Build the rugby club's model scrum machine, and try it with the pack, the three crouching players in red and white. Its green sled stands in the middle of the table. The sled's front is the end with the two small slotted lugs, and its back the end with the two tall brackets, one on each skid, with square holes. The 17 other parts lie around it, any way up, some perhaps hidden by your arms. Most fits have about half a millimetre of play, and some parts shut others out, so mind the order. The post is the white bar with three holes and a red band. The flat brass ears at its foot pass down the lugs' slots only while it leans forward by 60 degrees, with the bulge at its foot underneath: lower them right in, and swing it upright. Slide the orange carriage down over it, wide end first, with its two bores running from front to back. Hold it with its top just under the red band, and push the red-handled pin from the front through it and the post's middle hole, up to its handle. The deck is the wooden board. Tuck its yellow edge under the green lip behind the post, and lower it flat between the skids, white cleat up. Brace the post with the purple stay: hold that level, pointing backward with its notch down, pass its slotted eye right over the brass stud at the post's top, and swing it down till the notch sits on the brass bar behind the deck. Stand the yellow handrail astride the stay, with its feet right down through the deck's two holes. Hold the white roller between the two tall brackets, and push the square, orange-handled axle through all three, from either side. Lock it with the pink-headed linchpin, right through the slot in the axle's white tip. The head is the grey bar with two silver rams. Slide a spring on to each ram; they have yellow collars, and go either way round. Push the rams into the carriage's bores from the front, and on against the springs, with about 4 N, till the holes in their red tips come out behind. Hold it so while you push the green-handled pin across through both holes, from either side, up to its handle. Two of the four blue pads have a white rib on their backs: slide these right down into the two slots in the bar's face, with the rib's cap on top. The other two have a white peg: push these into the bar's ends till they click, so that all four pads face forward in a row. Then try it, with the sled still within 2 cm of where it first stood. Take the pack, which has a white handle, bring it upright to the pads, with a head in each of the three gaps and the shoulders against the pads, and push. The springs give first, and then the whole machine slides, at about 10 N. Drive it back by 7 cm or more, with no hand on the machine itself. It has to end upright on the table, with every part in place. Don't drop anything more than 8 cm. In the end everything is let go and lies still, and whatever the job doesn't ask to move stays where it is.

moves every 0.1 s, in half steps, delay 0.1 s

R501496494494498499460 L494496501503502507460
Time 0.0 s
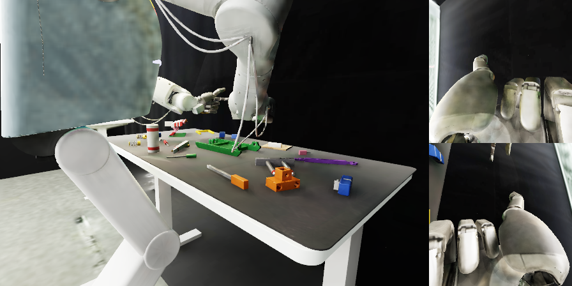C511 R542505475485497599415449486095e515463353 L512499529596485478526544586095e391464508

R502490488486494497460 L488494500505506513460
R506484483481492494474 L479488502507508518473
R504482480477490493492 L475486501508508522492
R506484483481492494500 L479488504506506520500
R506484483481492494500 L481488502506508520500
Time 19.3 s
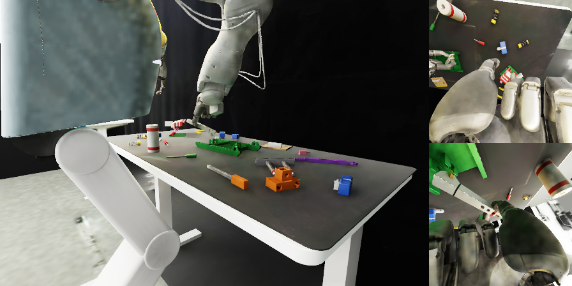C511 R480526489467590526466515407015e514443389 L425489530472591470494529595044e408376473

R508496510498518508490
R508496510499516506490
R511492515498524510490
R508494512498520508490
R508496510499518506490
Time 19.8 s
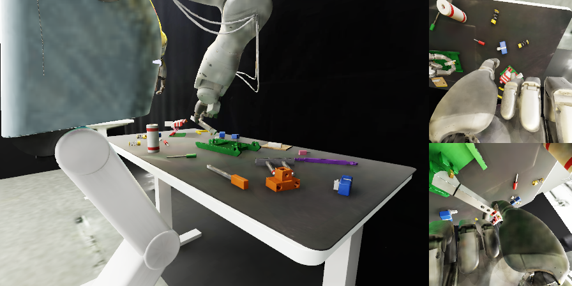C511 R482525493465588532448510415015e514445388 L425489530472591470494529595044e408376473

R508496512498520508490
R508494512498520508490
R504496509499512504490
R505498507499510504490
R506498509499514506490
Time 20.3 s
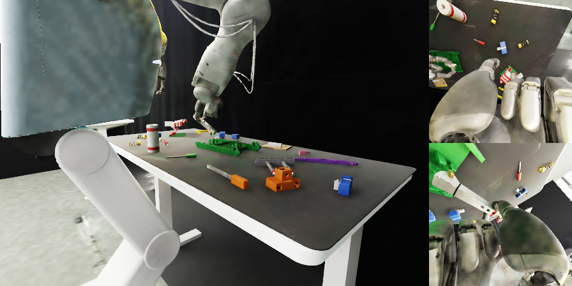C511 R484524495465587536436506424015e514447389 L425489530472591470494529595044e408376473

R506498509499514506490
R504498509499514506490
R505498507499512504490
R503502505e498488512
R504506503e497486514
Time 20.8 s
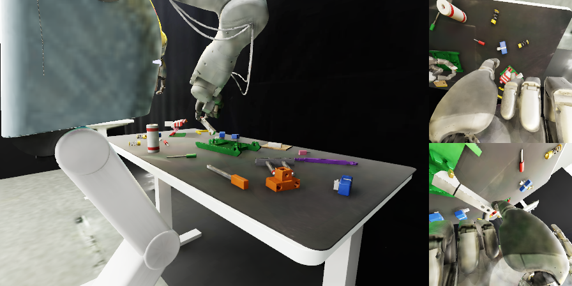C511 R485523497466586539428502431015e513448390 L425489530472591470494529595044e408376473

R501504504
R502506502
R502506502
R502508502
R500508502
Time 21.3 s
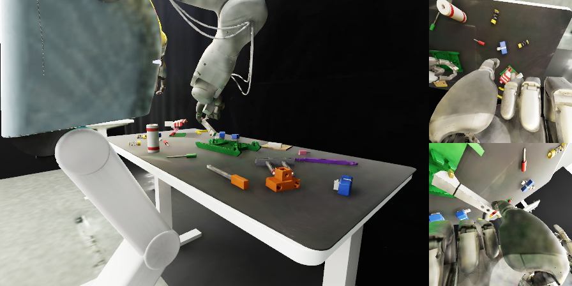C511 R486525498466586539428502431015e513447392 L425489530472591470494529595044e408376473

R502506502e496492511
R502506502500502502490e495488513
R501506504
R500506502
hold
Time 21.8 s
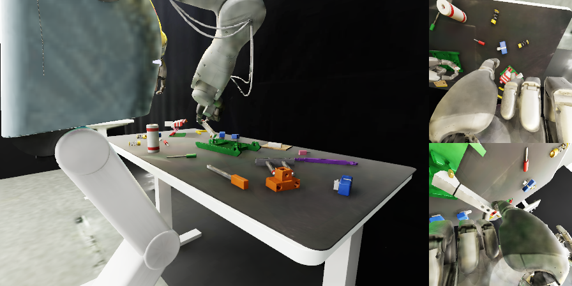C511 R486527499465585539427502432015e512446394 L425489530472591470494529595044e408377473

hold
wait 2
L512506502e505506507
L542524507500506500500e518520522
L578550510498512498500e532542543
L609574506495514493500e541562558
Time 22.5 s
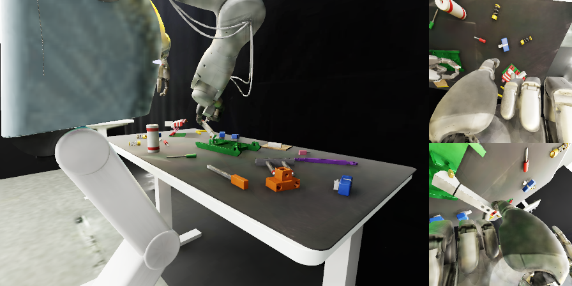C511 R486527498465585539427502432015e512446394 L432492531471591472498529596044e411380476

L629594496494512489500e543580566
L638606486493508484500e543596568
L629608478490500481500e536606563
L613604479488492481500e527610555
L592594482489488483500e517606546
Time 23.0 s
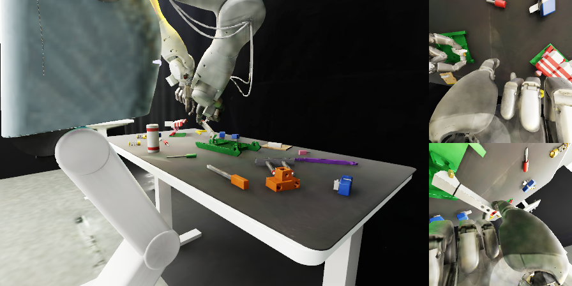C511 R486527498465585539427502432015e512446394 L467518529482593468509534594044e421402492

L568578490491484486500e507594534
L542560496492484490500e501572523
L520536500495490493500e500544512
L506514501e499514504
hold
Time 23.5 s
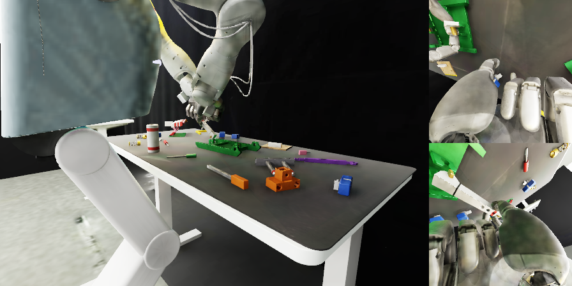C511 R486527498465585539427502432015e512446394 L481533527496592460502540592044e423422499

hold
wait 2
R500502500498500498490
R500506500499500496490
R502506500497500495490
R502506500
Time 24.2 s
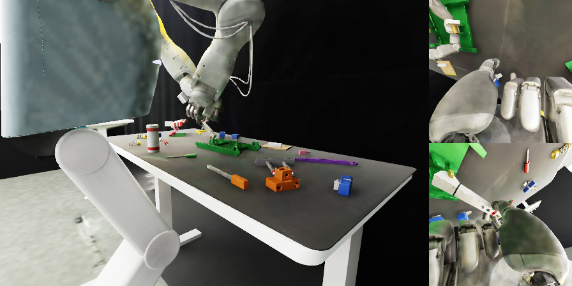C511 R486528498467586538427502431015e511446395 L481533527496592460502540592044e423422499

hold
Re496490507
Re496490507
hold
hold
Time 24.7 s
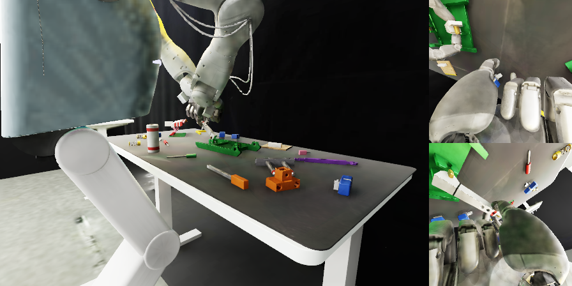C511 R486528499467587538427502431015e511445396 L481533527496592460502540592044e423422499

R500504498
R500508500
R500508500
R498506500
R500506500
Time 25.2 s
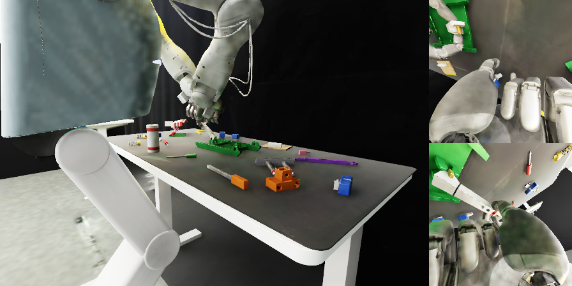C511 R486529498468587537427502432015e511445396 L481533527496592460502540592044e423422499

R500508500e496492511
R498508500e493490513
R498506500500498498490
R500506500
R500506500
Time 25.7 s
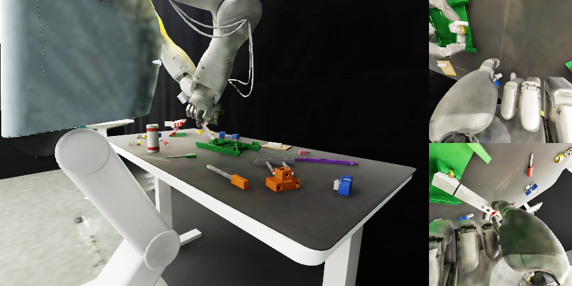C511 R486531498468587537427503431015e510445398 L481533527496592460502540592044e423422499

R500508500
R500506500
R500506500
R500508500
R498508500
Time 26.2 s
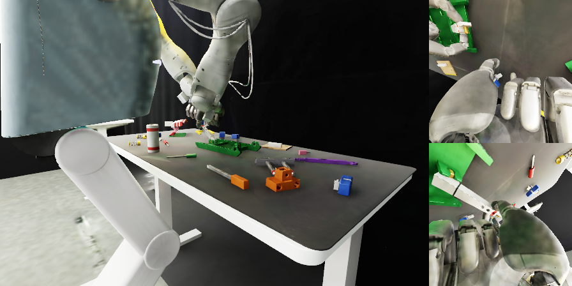C511 R486533498468587537428503431015e509446398 L481533527496592460502540592044e423422499

R498506500500502500490
hold
hold
R500500500
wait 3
R502498498504500503490
R503494496507498508490
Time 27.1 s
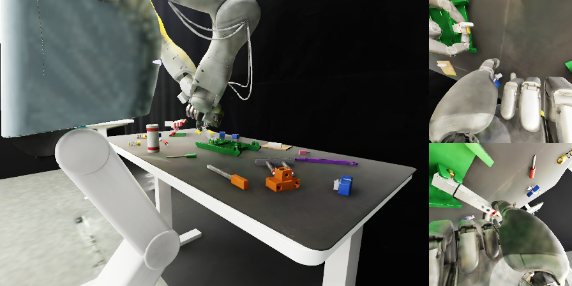C511 R486533498468586538427503432015e509447398 L481533527496592460502540592044e423422499

R503494496507498508490
R505494497507500508490
R502496498505500505490
R503496496505500505490
R503496496507500506490
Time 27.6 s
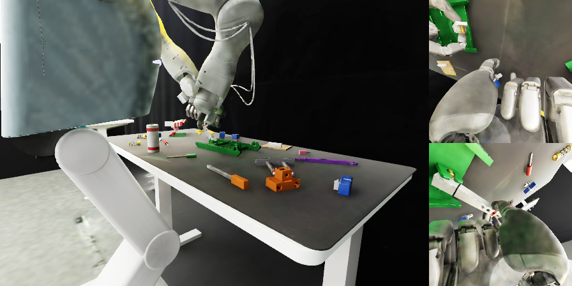C511 R487532498462582543427502431015e511448394 L481533527496592460502540592044e423422499

R505494497507500508490
R505494497507498508490
R503496496505500505490
R503496496505500505490
R505496497507500506490
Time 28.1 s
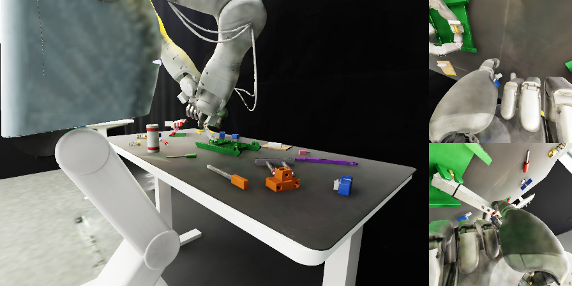C511 R488531497457577547428502431015e512450391 L481533527496592460502540592044e423422499

R505496497507500506490
R505494495507500508490
R505496497505500505490
R505496497505500505490
R505496497507500506490
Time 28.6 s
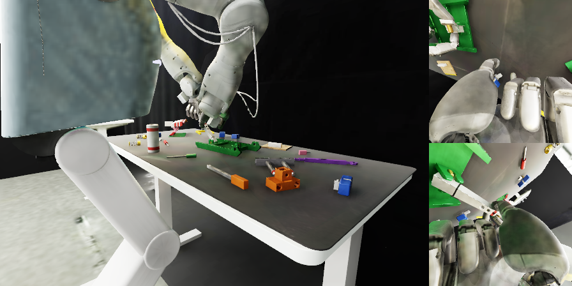C511 R488530496453572551428502431015e513452388 L481533527496592460502540592044e423422499

R505496495509500508490
R505494495509500508490
R505496497505502505490
R505498497505502505490
R505496495507500506490
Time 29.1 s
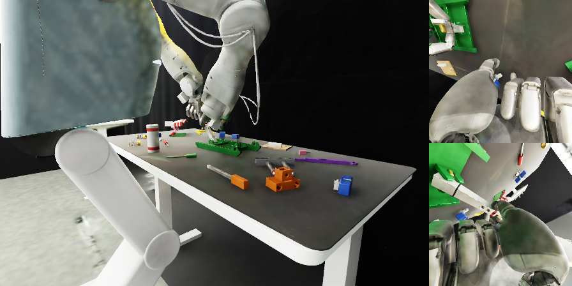C511 R489529495449565556427502431015e514455385 L481533527496592460502540592044e423422499

R505496495507500506490
R505496495507500508490
R505498497505500505490
R505498497505500505490
R505496495507500506490
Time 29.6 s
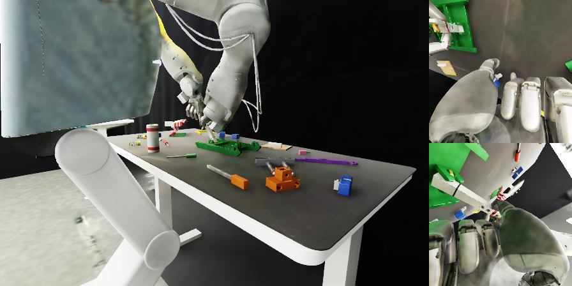C511 R490528494446559559427502431015e514458382 L481533527496592460502540592044e423422499

R505496495507500506490
R507496495507500508490
R505498497505500505490
R505498497505500505490
R505498495507500506490
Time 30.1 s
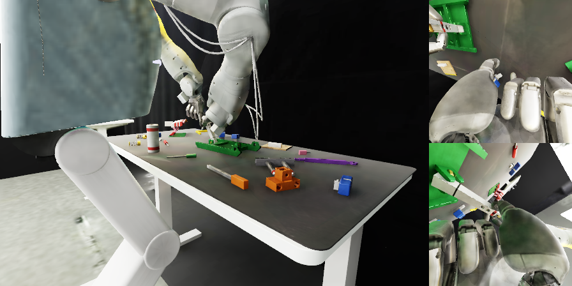C511 R491527493443553562427502431015e514460380 L481533527496592460502540592044e423422499

R508498493507500506490
R507496495507500508490
R505498497505502505490
R505498495505502505490
R505498495507500506490
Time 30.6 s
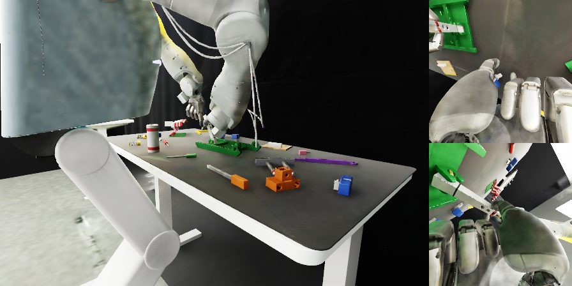C511 R493526491440546566427502432015e513463378 L481533527496592460502540592044e423422499

R507498495509500506490
R508498493507500508490
R505498495505500505490
hold
hold
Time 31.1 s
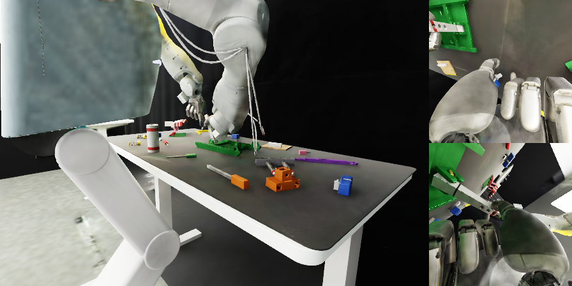C511 R493526490438539568427502432015e512466377 L481533527496592460502540592044e423422499

hold
hold
R502502500
R502504498
R502504498
R504506499
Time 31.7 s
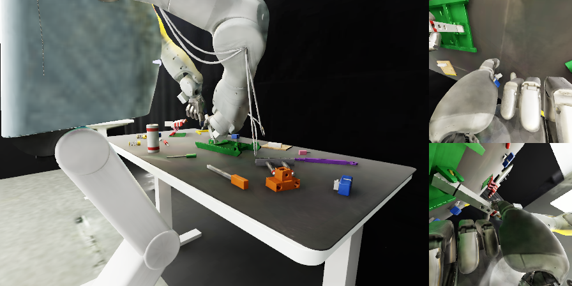C511 R494526490438539568427502432015e512466376 L481533527496592460502540592044e423422499

R500500500
hold
hold
hold
hold
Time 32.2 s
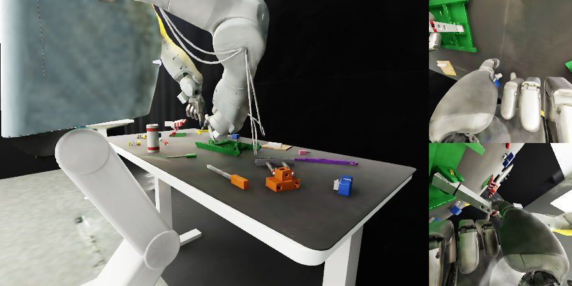C511 R494526490438539568427502432015e512466376 L481533527496592460502540592044e423422499

R505500497
R508500493502500502490
R508498489
R510498492
R507500495
R505500495
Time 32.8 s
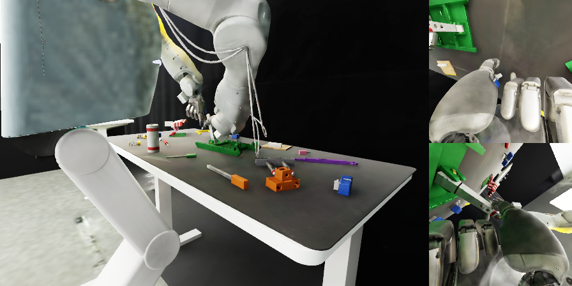C511 R495525489437538568427502432015e512466375 L481533527496592460502540592044e423422499

R508500493
R508500493e499510485
R507500495e497512485
R507502495
R508502493
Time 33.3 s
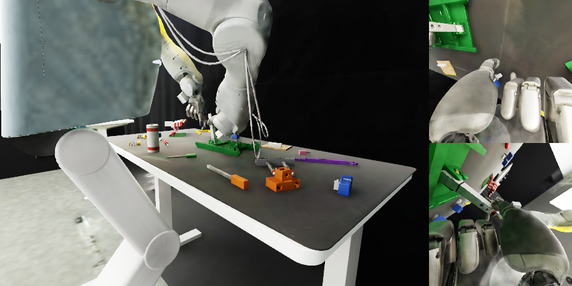C511 R496525487437538568427502432015e512467372 L481533527496592460502540592044e423422499

R505500495
R505500497
R505502495
R506502493
R505502495
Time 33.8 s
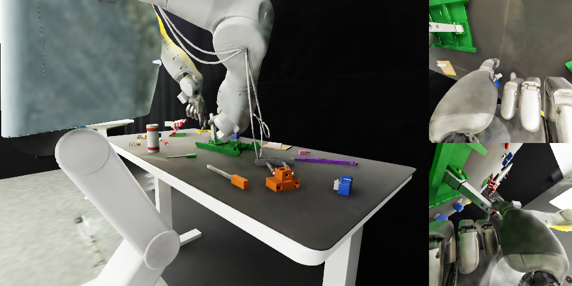C511 R498525486437537568427502432015e513467371 L481533527496592460502540592044e423422499

R505502495
R505502495e497510487
R506502493e497512487
R505502495
hold
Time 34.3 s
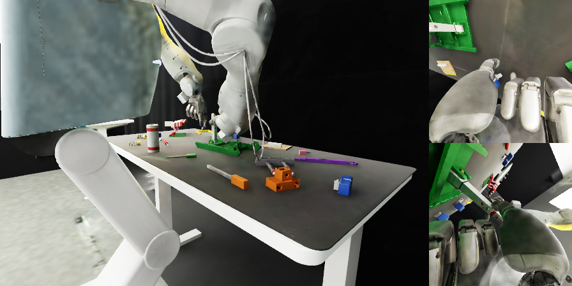C511 R499525485437537568427502432015e512468369 L481533527496592460502540592044e423422499

hold
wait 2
R500502500500500500515
R500502500500500500515
R502502500500500500512
hold
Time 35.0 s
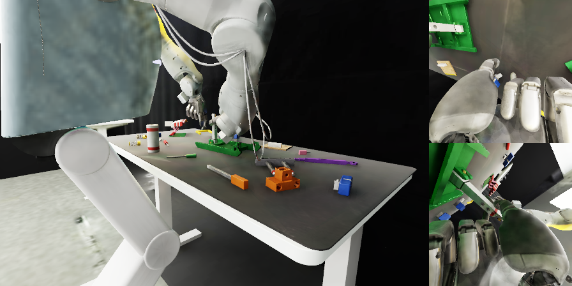C511 R499526485438538568427502432024e512468369 L481533527496592460502540592044e423422499

hold
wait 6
R500498498
R501496494
R505496495
R507496495
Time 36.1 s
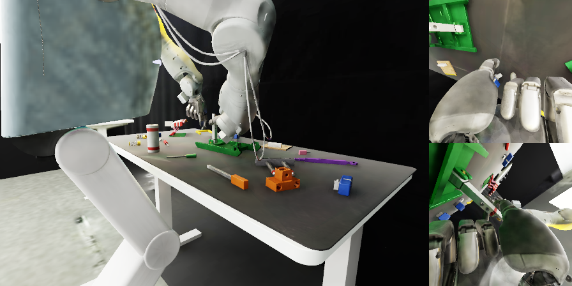C511 R499525484437537568427502432025e513468369 L481533527496592460502540592044e423422499

R505496495
R503498495
R505498495
R505498495
R505496495
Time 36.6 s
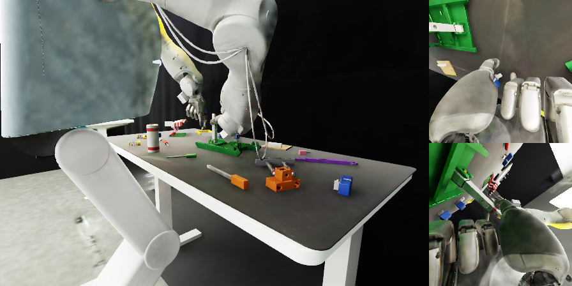C511 R501525483437538568427502432025e513467367 L481533527496592460502540592044e423422499

R505496495e499506485
R505496495e497508485
R506500493
R506498493
R506498493
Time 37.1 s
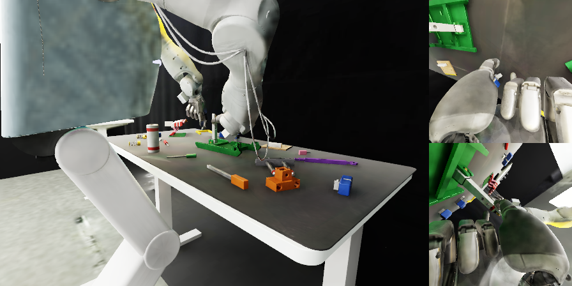C511 R502524482437538568427502432025e513468365 L481533527496592460502540592044e423422499

R505496495
R505496495
R503498496
hold
hold
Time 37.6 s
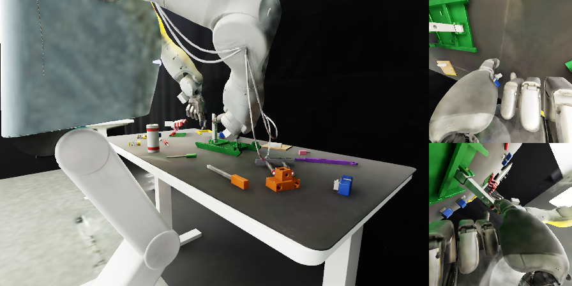C511 R503523481437538568427502432025e513467364 L481533527496592460502540592044e423422499

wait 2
R508492493 L493500494500504498485
R513484486 L486500489501510496485
R513484484 L487498493501510494495
R513484484496504501500 L485498493502510492500
R512484482493506503500 L482498488502514492500e496478497
R514484481495508505500 L482498488502514492500e497480495
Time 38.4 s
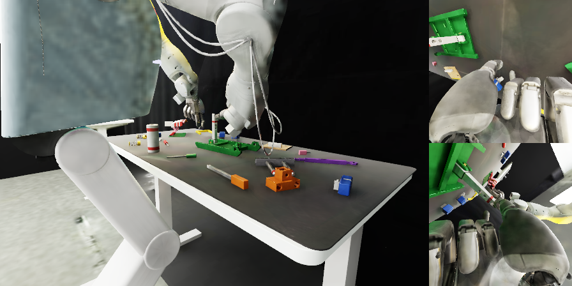C511 R506519477438539569426500433025e515464359 L476533524497592461514539591028e420418500

R514486481495508505500 L484498487502514492500
R511490486495504503500 L486498491501510494500
R508490483493506503500 L484498490501512494500
R506488479491510504500 L480498488502516490500
R509488475491512506500 L479498485502516490500
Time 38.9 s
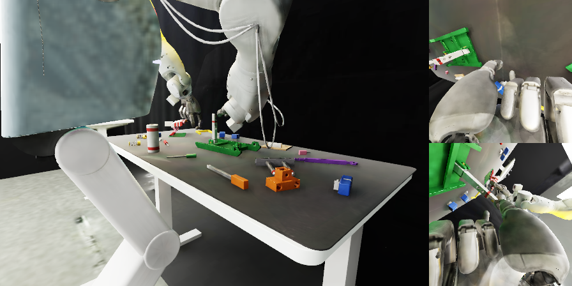C511 R508515472442540570421493439025e516460353 L472533521499593463529536589028e418414501

R508490479493510505500 L480500488502514492500
R507494485495506503500 L480500488502514492500
R505494487495504503500 L479498485502516490500
R503494486493506503500 L479498485502516490500
R504496489495506503500 L482498488502514492500
